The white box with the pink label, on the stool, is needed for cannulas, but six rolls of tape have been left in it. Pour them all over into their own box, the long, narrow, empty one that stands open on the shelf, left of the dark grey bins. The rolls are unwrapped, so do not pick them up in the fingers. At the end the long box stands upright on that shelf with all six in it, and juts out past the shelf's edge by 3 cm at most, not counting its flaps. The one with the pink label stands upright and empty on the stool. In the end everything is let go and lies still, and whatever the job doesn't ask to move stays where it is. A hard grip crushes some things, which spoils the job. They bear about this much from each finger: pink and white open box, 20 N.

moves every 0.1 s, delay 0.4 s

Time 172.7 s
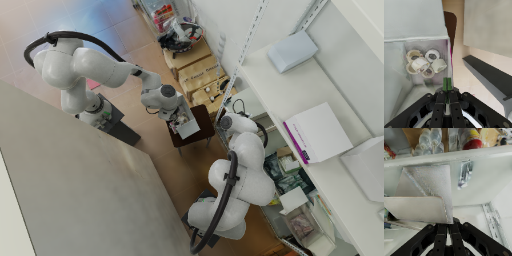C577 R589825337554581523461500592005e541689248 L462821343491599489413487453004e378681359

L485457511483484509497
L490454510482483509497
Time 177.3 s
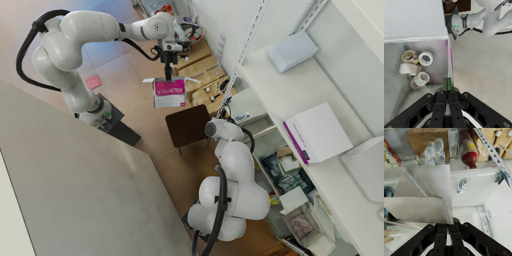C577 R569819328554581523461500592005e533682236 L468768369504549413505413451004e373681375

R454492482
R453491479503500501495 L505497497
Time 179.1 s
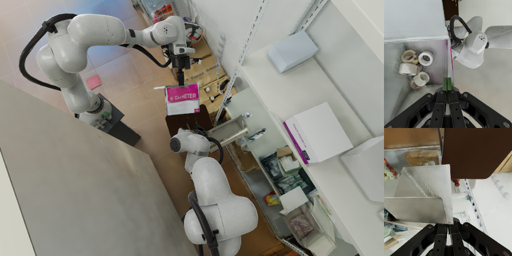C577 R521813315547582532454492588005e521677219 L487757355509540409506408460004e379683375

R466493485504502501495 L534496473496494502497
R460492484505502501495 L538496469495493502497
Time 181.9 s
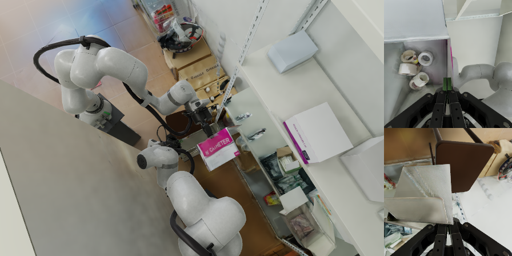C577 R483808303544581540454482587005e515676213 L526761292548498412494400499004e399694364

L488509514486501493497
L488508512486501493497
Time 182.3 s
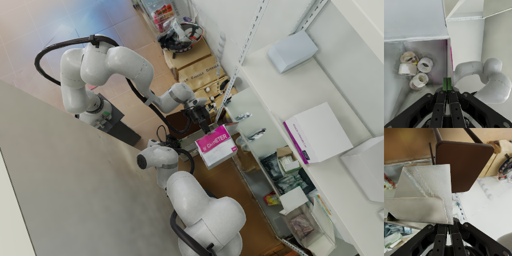C577 R483808303544581540454482587005e515676213 L524765298547481414485402513004e404699368

L489508512487501493497
L490508512486501493497
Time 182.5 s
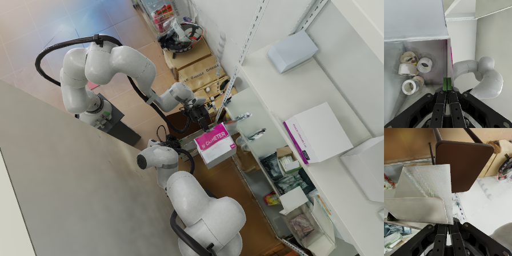C577 R483808303544581540454482587005e515676213 L522766301545474415481404520004e406702371

L491508512486502493497
L491508513485502492497
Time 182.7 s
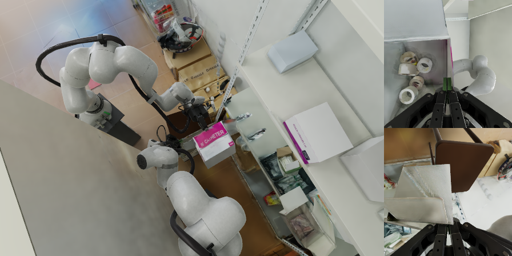C577 R483808303544580540454482587005e515676213 L521766303543466417478406527004e408704373

L491509513485503492497
L490511515483503491497
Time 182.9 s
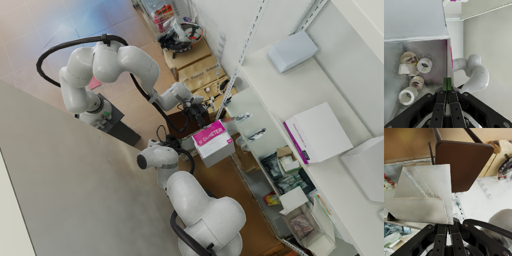C577 R483808303544580540454482587005e515676213 L519766306542459419475409533004e410707375

L490512514483504490497
L491512510487504492497
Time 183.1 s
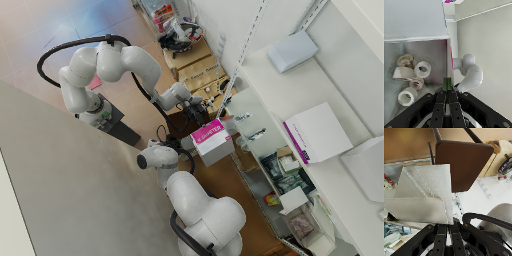C577 R483808303544580540454482587005e515676213 L517767308540452422471413539004e412710377

L493513507489504493497
L493512505490503493497
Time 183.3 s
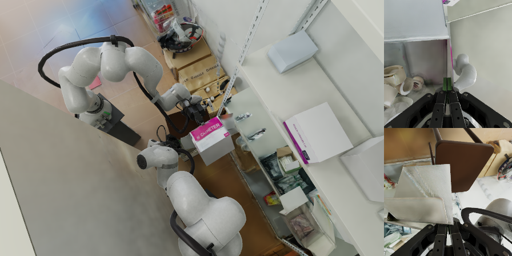C577 R483808303544580540454482587005e515676213 L516767311538444427468417546004e414715379

L493511503491503493497
L492512502492503494497
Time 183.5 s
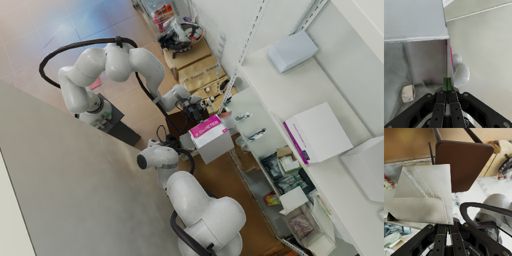C577 R483808303544580540454482587005e515676213 L515767314535436432465423554004e417720381

L493512500494504495497
L493512500495504496497
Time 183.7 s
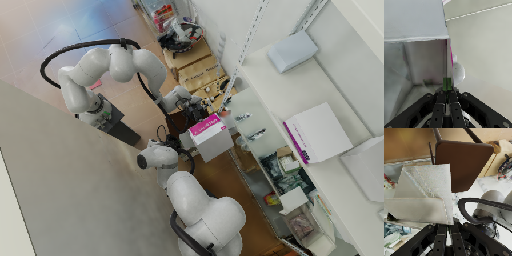C577 R483808303544580540454482587005e515676213 L514768316533431436462428558004e419724383

L493512500494504495497
L493511499495503496497
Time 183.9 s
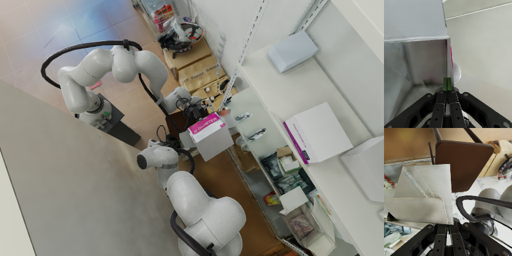C577 R483808303544580540454482587005e515676213 L514768318530427439460432562004e420728383

L494511497497503497497
L494511495499503498497
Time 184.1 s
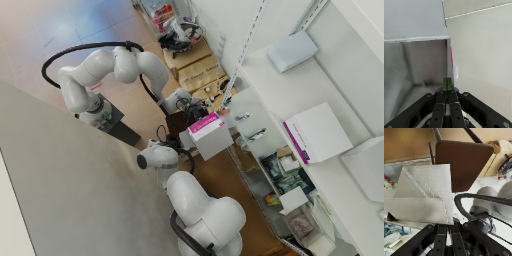C577 R483808303544580540454482587005e515676213 L513768319528424442459436565004e421731384

L495509493500503499497
L495508492501503499497
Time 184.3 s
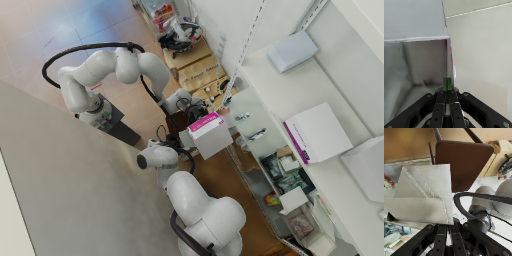C577 R483808303544580540454482587005e515676213 L513768320526421444458438567004e422733384

L494508492501503499497
L494509492501503499497
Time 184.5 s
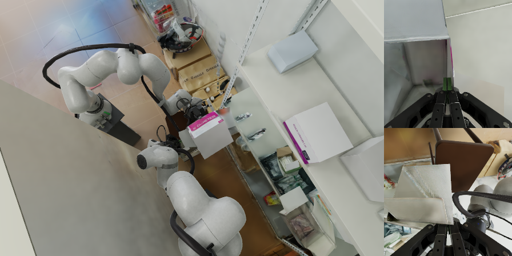C577 R483808303544580540454482587005e515676213 L513769321526420446457440568004e422735384

L495508493
L497506495
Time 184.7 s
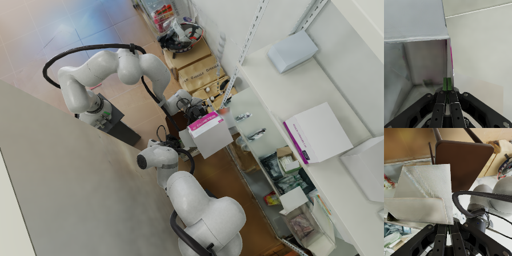C577 R483808303544580540454482587005e515676213 L513769321525419446457441568004e422736384

L499503496
L500501497
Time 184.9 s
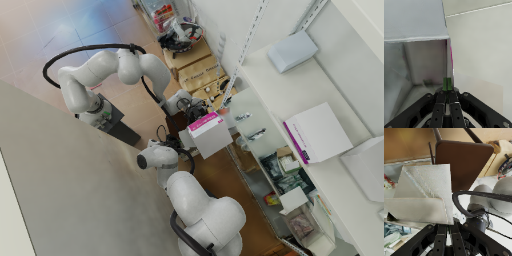C577 R483808303544580540454482587005e515676213 L512769320524420446458441569004e422736385

L500499498
hold
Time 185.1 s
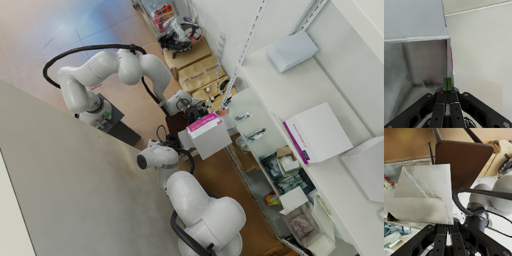C577 R483808303544580540454482587005e515676213 L512771320524420445458441569004e423737385

hold
hold
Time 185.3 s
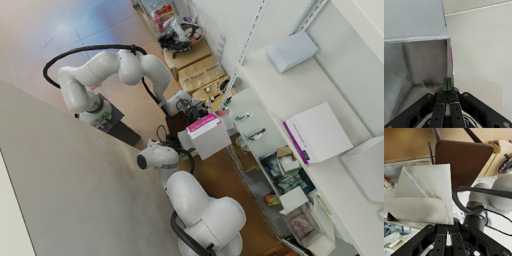C577 R483807303544580540454482587005e515676213 L511771319523419446458441569004e423738384

hold
L503497493504499502497
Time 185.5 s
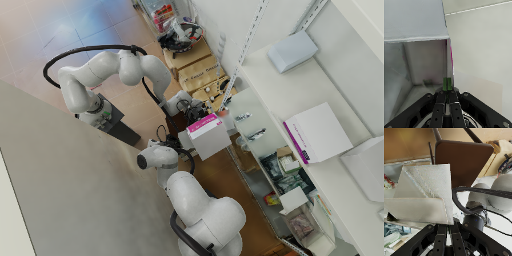C577 R483807303544580540454482587005e515676213 L512771319523419445458441569004e423738384

L506494487507499504497
L512489475514498508497
L517483465520496512497
L518477462524496515497
L515473462526496517497
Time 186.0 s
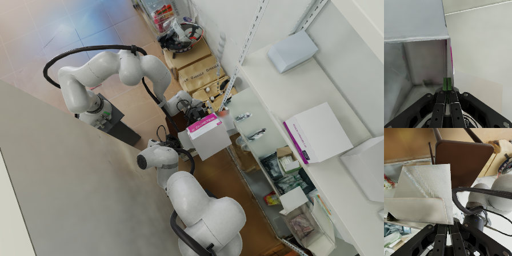C577 R483808303544580540454482587005e515676213 L512771319523420445458441569004e423738384

L510473469526497518497
L506476476526497520497
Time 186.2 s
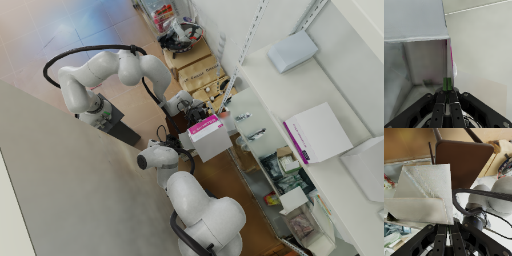C577 R483807303544580540454482587005e515676213 L514771316525423441459437565004e422735383

L502480487526498520497
L499482495526499521497
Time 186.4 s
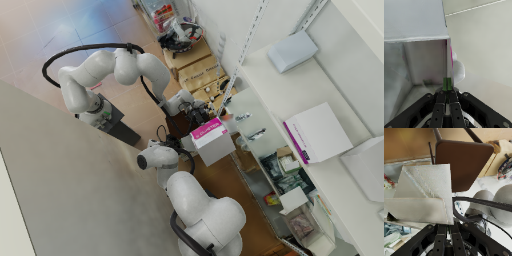C577 R483807303544580540454482587005e515676213 L517768310529431433461428557004e420728381

L498484505525500521497
L496485512526502520497
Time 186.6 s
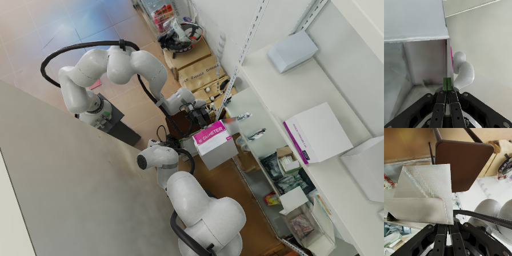C577 R483807303544580540454482587005e515676213 L520764304533442426465419547004e417718378

L496487521525504520497
L497488528525505520497
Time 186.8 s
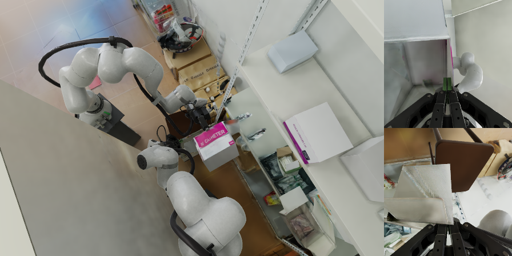C577 R483807303544580540454482587005e515676213 L522760301537454419471412537004e412709375

L497490534524504520497
L499491538524504520497
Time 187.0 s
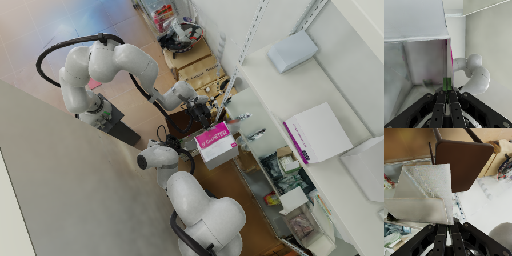C577 R483807303544580540454482587005e515676213 L523756301539471413480405523004e405701373

L494496542523502518497
L489501545522500517497
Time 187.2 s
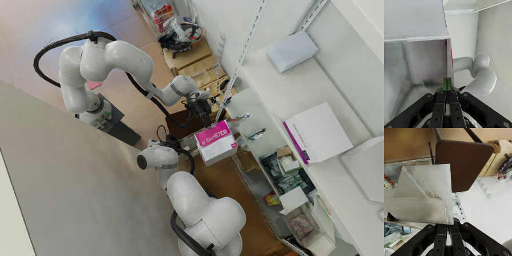C577 R483807303544580540454482587005e515676213 L523754303538481409486402514004e401697372

L489503536516498513497
R507502501 L485507536513497511497
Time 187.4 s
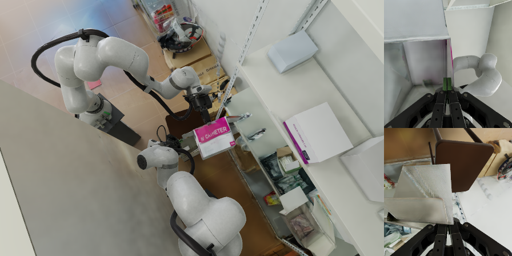C577 R483807303544580540454482587005e515676213 L522752308535496406494400502004e397693371

R514503502499501499495 L482511537511496509497
R520504503 L477515542511496509497
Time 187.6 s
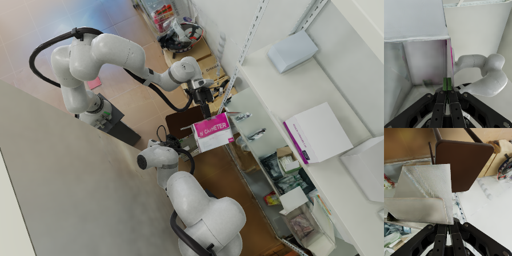C577 R483807303544580540454482587005e515676213 L521751313532510406501400490004e394691370

R516503504 L479513534508495508497
R524505506499501498495 L476512535507495507497
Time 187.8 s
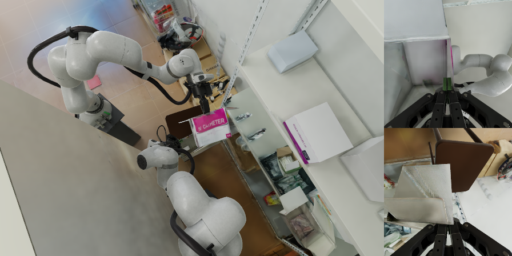C577 R483807303544580540454482587005e515676213 L519751319530519407505402481004e391689370

R532506508 L473513535507495507497
R540508509499501497495 L469515540507495507497
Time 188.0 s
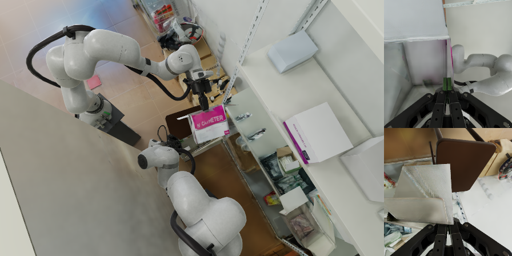C577 R485808303545580539454483587005e515676213 L518752324529525408507403476004e390688370

R533507508 L473512534505496506497
R535507508499501498495 L472512534505496506497
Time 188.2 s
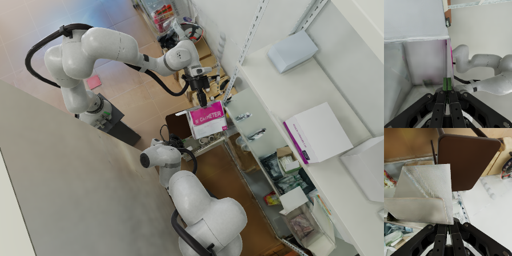C577 R488808303546580538455484588005e515676213 L516754329530530409509405472004e388687371

R536507509499501498495 L470514534505496506497
R542508511 L468516538506496506497
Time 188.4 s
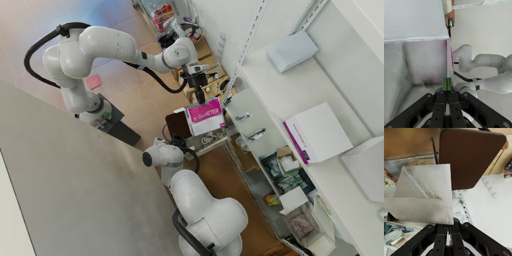C577 R494810305548580537456486588005e516676213 L513757335530535411512406467004e386686371

R534508509499500499495 L471512531505496505497
R535509510498500499495 L471514531505496504497
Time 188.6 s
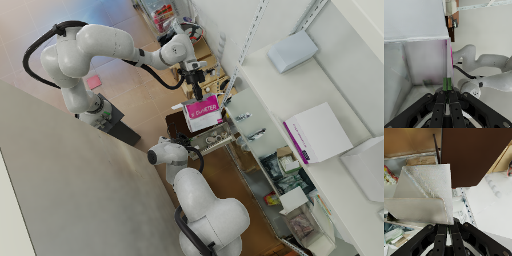C577 R499810306549579536457487589005e517676214 L510759340530538413513407465004e384685372

R536509511498501499495 L470516531506497504497
R540510513498501498495 L468520534508497504497
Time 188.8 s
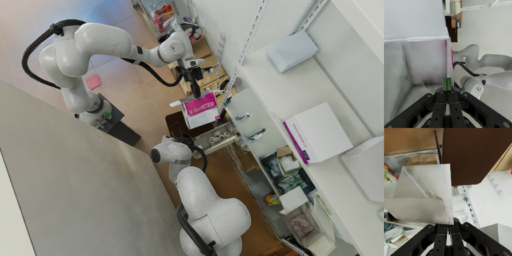C577 R504811307550579535457488589005e517676214 L508761344530541414515409462004e383684372

R532511511 L473516528506497503497
R533513511 L474519525508496504497
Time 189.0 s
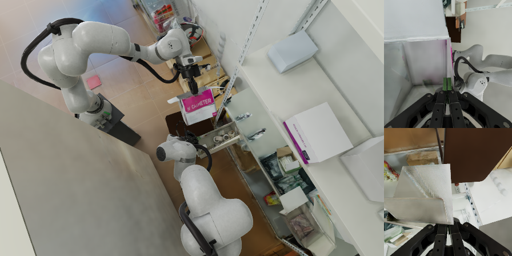C577 R510812308551579534458489590005e518676215 L505763349531544415517410460004e381684372

R535513513498500500495 L476523522510496504497
R541514515498501500495 L476529523513496505497
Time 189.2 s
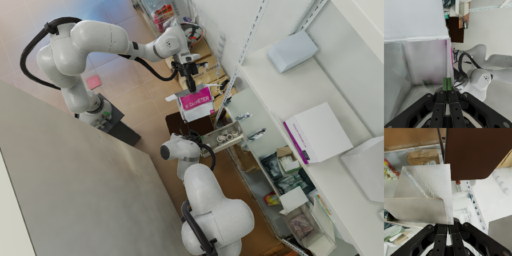C577 R516812309552578533458490590005e519676216 L502766353530547417518412457004e380683373

R533512513 L480523518511496504497
R533512516498501500495 L483524510512496504497
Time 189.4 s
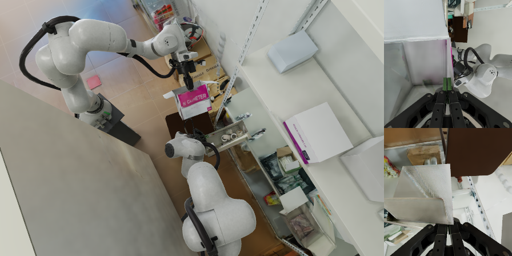C577 R522813311554578532459491591005e520676217 L498769358530551419520414454004e378683373

R534512519 L486526502513496505497
R539512523498500500495 L488531496516497506497
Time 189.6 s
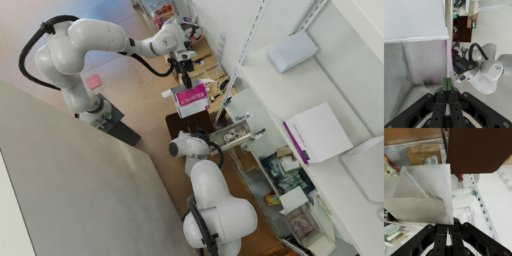C577 R527814312554578532459491591005e521677218 L496772360529554421521416450004e378682373

R532512520 L490524494513496505497
R534513522 L493524487513496506497
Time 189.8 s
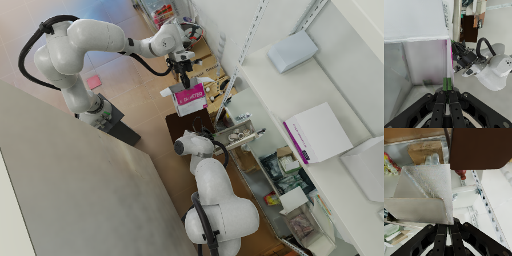C577 R533815312554578531460492591005e522677220 L494776363528559424523419445004e377682373

R535513523498500500495 L494525482514496506497
R540514525 L495529477516497507497
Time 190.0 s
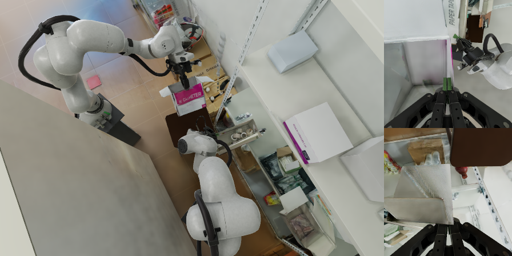C577 R538815314555578530460493591005e524677221 L493780363527564428524423440004e377682372

R533513522 L495523480513496505497
R534513524 L497525478513496505497
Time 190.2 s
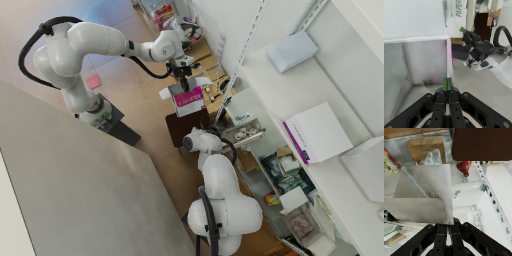C577 R544816316555578529461494592005e525677223 L493784362525570433525428435004e377682371

R536514525 L499528478514496506497
R541513527499499501495 L500533475516497507497
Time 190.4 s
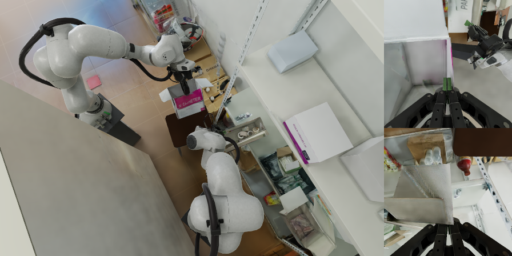C577 R549816318556578528461494592005e526678225 L493788359523575438526433430004e378682369

R534513523 L501527479512496505497
R535513524 L504529478512496505497
